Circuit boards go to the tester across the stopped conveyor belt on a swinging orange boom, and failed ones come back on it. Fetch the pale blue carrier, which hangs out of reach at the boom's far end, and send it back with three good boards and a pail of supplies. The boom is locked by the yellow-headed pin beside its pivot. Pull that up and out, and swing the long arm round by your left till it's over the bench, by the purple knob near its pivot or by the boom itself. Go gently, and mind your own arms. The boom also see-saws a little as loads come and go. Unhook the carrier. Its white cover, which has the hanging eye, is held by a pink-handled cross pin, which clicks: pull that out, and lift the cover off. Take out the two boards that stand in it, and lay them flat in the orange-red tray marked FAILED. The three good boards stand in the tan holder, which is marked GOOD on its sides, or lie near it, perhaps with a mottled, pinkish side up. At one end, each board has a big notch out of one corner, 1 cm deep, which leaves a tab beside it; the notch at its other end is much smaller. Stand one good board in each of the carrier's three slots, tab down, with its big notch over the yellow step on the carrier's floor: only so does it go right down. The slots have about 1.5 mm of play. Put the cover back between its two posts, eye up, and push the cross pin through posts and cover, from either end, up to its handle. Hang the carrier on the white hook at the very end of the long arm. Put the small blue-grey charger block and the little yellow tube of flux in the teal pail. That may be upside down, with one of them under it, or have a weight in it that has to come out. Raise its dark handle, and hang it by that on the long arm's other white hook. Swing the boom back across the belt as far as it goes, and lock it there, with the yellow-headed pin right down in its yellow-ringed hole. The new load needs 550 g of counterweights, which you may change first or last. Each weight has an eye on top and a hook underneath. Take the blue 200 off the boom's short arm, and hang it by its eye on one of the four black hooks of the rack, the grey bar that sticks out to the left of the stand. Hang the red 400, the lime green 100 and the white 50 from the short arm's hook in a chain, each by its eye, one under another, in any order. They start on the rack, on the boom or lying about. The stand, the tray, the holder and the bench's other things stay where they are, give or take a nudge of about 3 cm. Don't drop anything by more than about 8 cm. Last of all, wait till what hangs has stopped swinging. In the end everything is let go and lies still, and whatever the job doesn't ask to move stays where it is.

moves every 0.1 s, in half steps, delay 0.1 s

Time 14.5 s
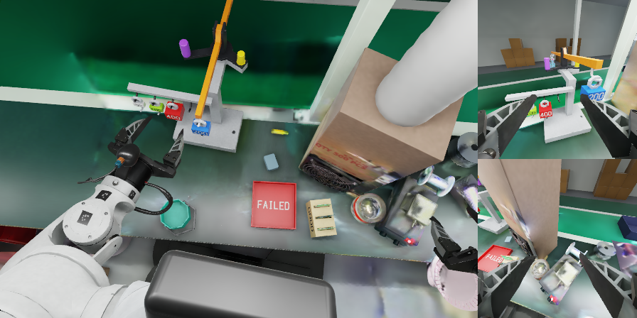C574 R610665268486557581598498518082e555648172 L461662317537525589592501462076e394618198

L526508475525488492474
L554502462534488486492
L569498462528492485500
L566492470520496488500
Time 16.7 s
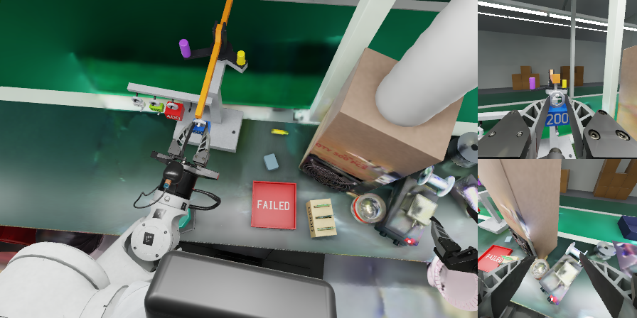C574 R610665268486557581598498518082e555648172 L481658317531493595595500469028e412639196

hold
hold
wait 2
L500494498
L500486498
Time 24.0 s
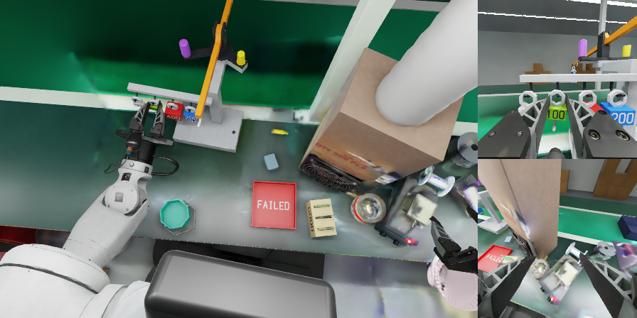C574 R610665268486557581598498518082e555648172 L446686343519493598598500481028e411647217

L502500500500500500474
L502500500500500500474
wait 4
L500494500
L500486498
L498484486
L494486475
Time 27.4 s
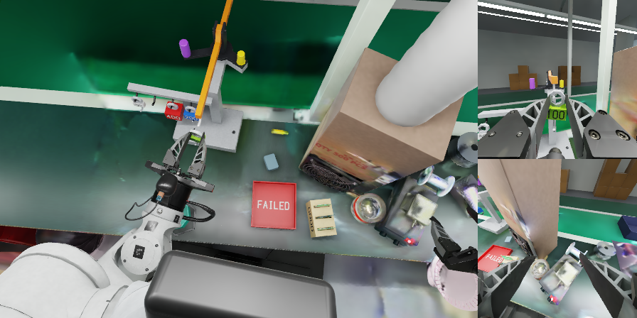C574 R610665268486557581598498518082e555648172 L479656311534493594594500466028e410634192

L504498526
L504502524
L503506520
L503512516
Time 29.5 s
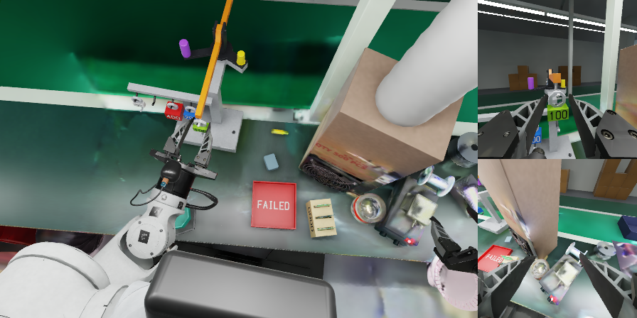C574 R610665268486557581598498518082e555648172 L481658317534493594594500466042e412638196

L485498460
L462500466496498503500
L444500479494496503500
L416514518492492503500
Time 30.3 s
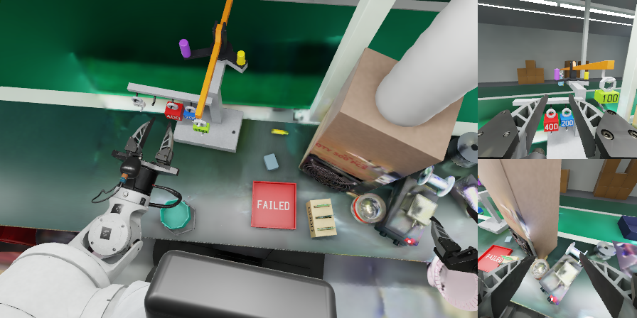C574 R610665268486557581598498518082e555648172 L455666321526500596596499474042e402630197

L405576563492490503500
L426570551494492503500
L442562542497494505500
L462546529
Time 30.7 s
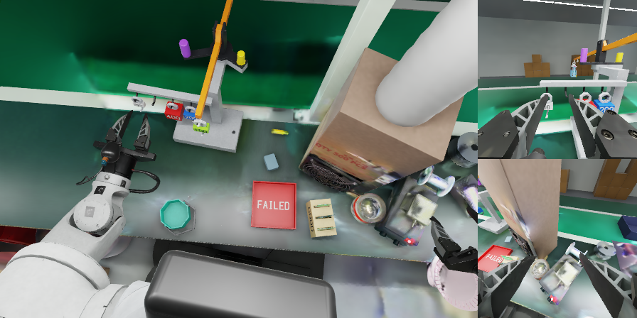C574 R610665268486557581598498518082e555648172 L437681332520506598598500480042e401634205

L475530520
L488514510
L497504505
hold
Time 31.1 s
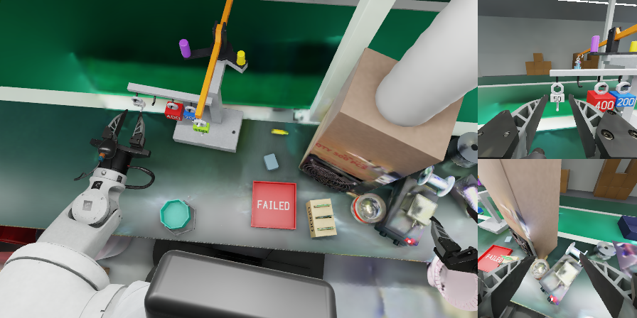C574 R610665268486557581598498518082e555648172 L433686336519507598598501481042e402637209

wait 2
L502500512
L504500526
L506498537
L507498543
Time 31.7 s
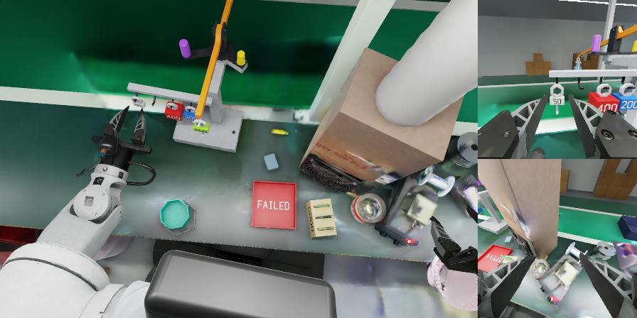C574 R610665268486557581598498518082e555648172 L433686338519507598598501481042e402638210

L506500535
L507500527
L504502513500498498460
L501500506500498498460
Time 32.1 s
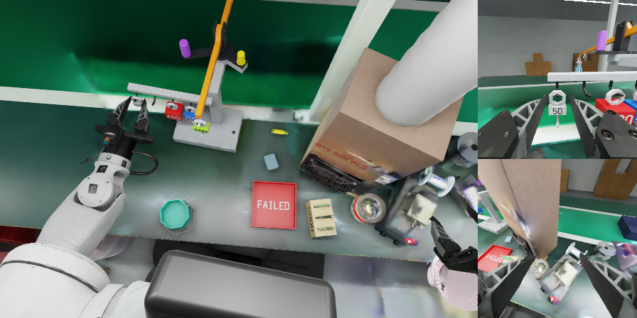C574 R610665268486557581598498518082e555648172 L435686345519507598598501480042e403641215

L500502500498500500473
L500502500498500500475
L498502500498500500474
L498502498500500500474
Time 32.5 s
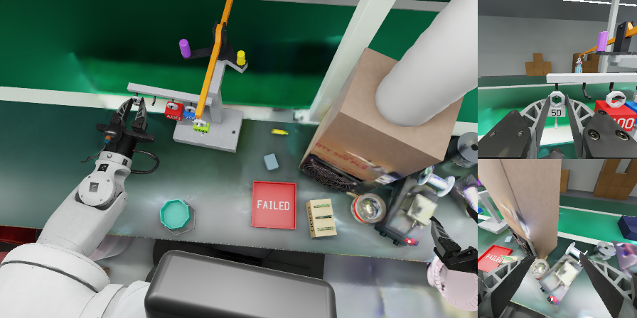C574 R610665268486557581598498518082e555648172 L435686346519506598598500481027e403641216

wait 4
L500496498
L500488498
L498486488
L496484478
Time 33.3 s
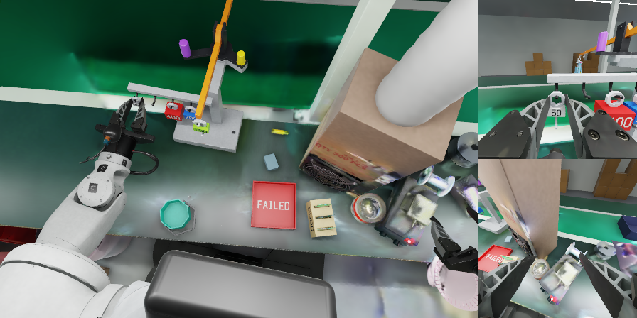C574 R610665268486557581598498518082e555648172 L435686345519507598598500481027e403641215

L494490465
L495494456
L522492452500502500490
L550486449500506500490
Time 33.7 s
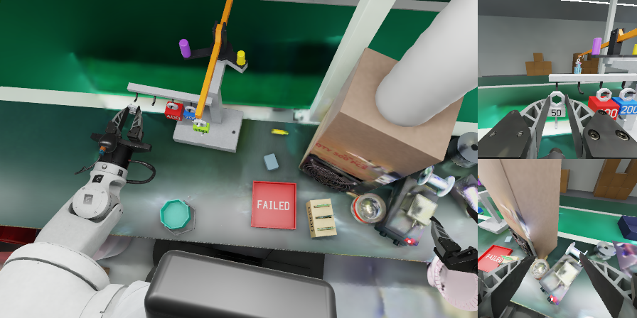C574 R610665268486557581598498518082e555648172 L434684339519507598598500481027e401638210

L583480439500510498490
L599480428500510498490
L611476424500510498490
L611476424499512496490
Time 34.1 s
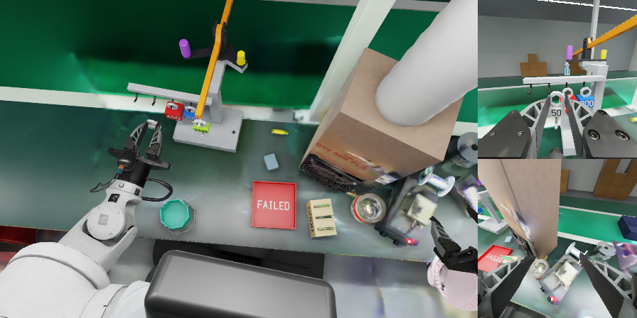C574 R610665268486557581598498518082e555648172 L451680325525507596597502475027e403634202

L605474427499512496490
L600476430500510498490
L585474449500508498490
L571474466499506496490
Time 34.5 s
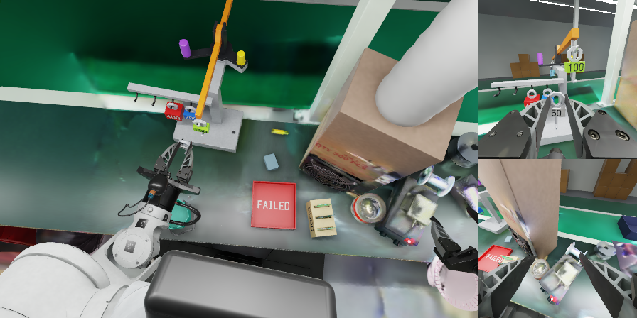C574 R610665268486557581598498518082e555648172 L472676310533507594594501467027e407633194

L540474495
L517476517
L505482519
L504486510
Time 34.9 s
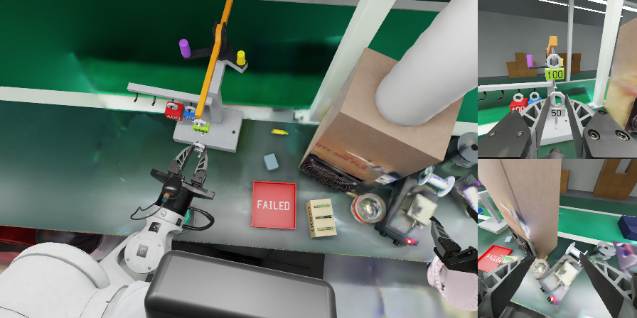C574 R610665268486557581598498518082e555648172 L479673309535508593594500465027e409634193

L501494504
L500494502
L502494502
L502494502
L500496502
hold
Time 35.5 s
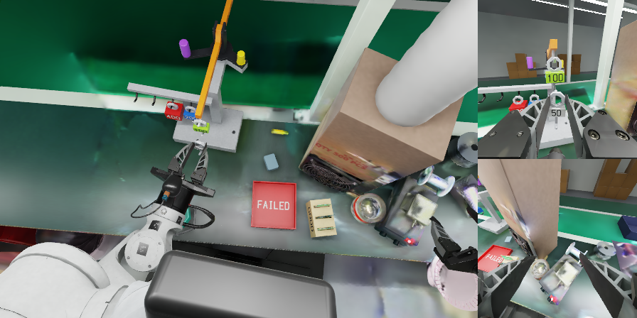C574 R610665268486557581598498518082e555648172 L479672310535507593594500465027e410635194

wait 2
L504494510
L505488519
L507490527
L507496527
L504504524
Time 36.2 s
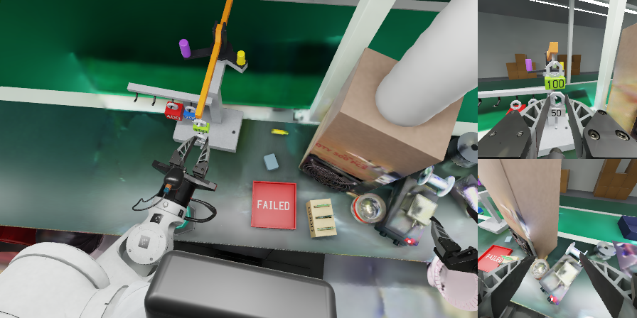C574 R610665268486557581598498518082e555648172 L480670313535507593594500465027e410636195

L503508520
L502514514
L502518510
L503514504
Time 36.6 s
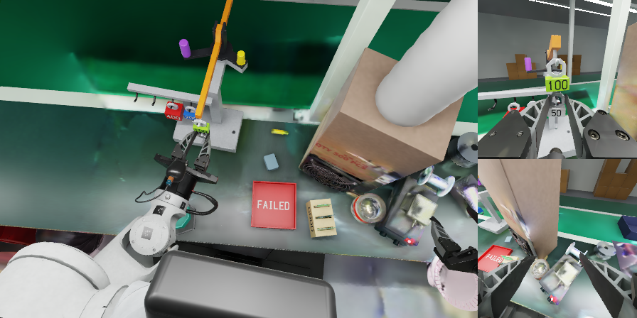C574 R610665268486557581598498518082e555648172 L481672317535507593594500465027e412639198

L502504502
hold
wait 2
L500502500500500500516
L500502500500500500516
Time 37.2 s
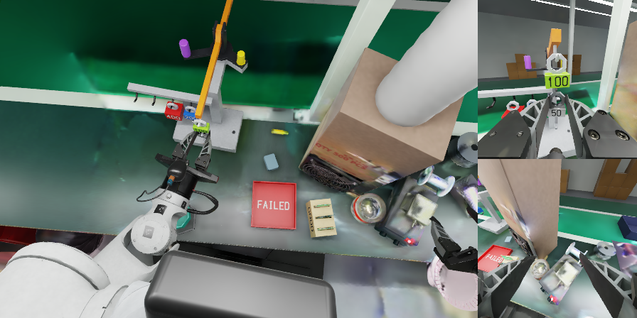C574 R610665268486557581598498518082e555648172 L481673318535507593594500465028e412640198

L500502500500500500513
hold
hold
hold
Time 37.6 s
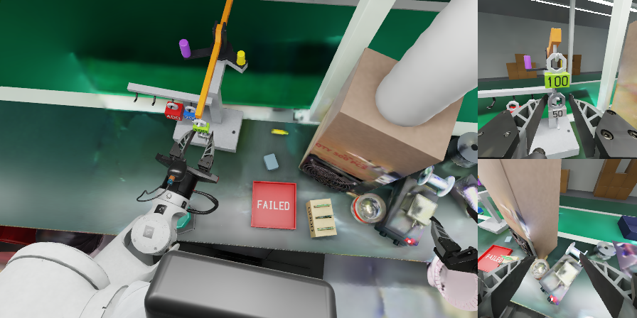C574 R610665268486557581598498518082e555648172 L481673318535507593594500465041e412640198

hold
L495498481
L488496464
L473504448496498503500
L459510440496496503500
L432530471490490504500
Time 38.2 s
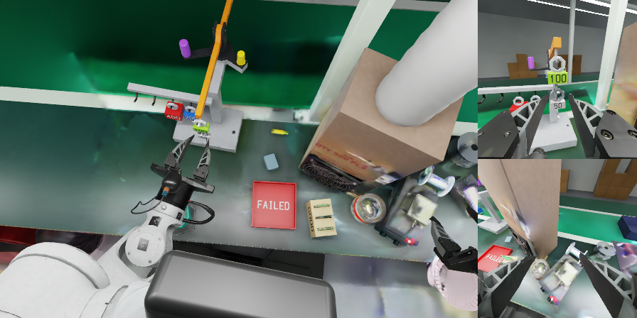C574 R610665268486557581598498518082e555648172 L478672311534507594594499466041e410635194

L410552507483486507500
L416548557485484507500
L434542586489486506500
L457520595497490505500
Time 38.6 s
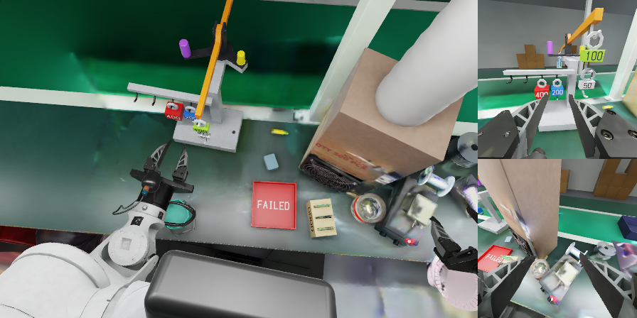C574 R610665268486557581598498518082e555648172 L462682315524518595597499476041e407633194

L474512586498492502500
L486504563
L491500544500498500500
L494502521
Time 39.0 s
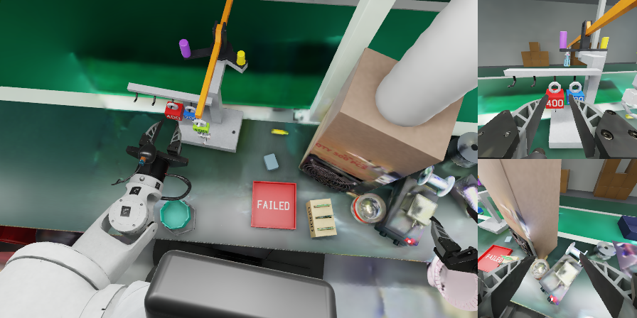C574 R610665268486557581598498518082e555648172 L457685329520520596598500480041e409640202

L497498509
hold
hold
L500502514
L502504526
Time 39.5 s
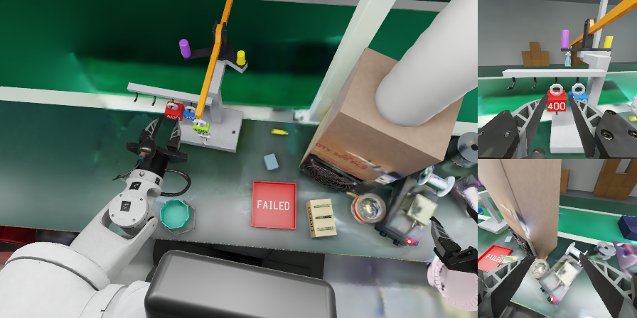C574 R610665268486557581598498518082e555648172 L457685331519520596598500480041e409641205

L506504537
L509506541
L506504535
L504502526
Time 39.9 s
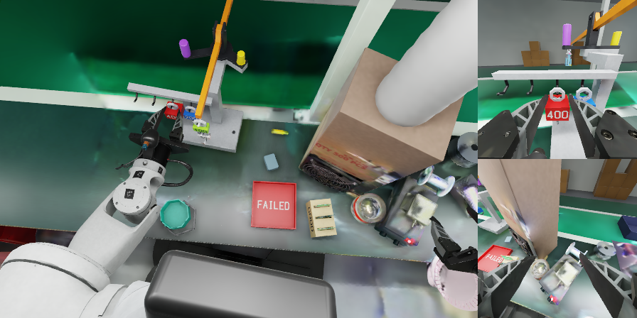C574 R610665268486557581598498518082e555648172 L458687338519520596598500480041e411645209

L504502513500500500460
L503500504500500500460
L500502500498498500473
L498502500498498500474
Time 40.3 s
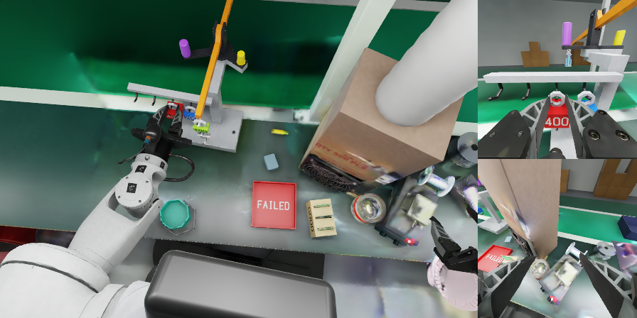C574 R610665268486557581598498518082e555648172 L459687341519520596598500480027e412646211

L498500500500500500474
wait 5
L498494500
L498488498
L496484487
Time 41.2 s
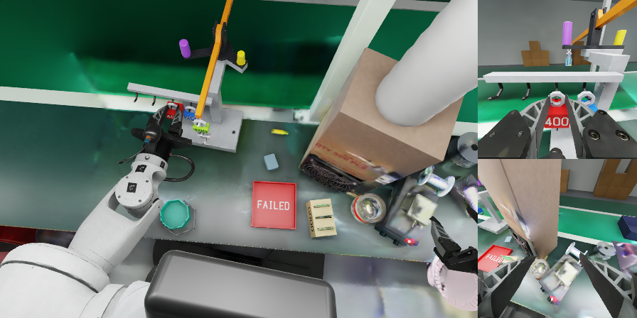C574 R610665268486557581598498518082e555648172 L459687341519521596598500481027e412646211

L494484477
L496488462
L496492452
L523498435500506502490
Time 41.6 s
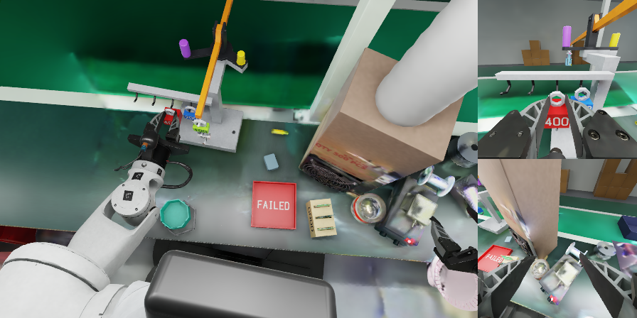C574 R610665268486557581598498518082e555648172 L458685336519522596598500481027e410643207

L548502427500512502490
L574508410500516500490
L582510401500516500490
L578506412500514498490
